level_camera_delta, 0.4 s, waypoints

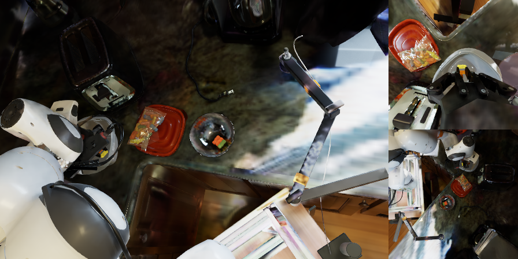R -557 903 260, 2 100 0, -75 2 -66, 23. Camera 961, -27 91 30, 96 28 0

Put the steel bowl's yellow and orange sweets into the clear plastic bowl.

R493535500500500503498
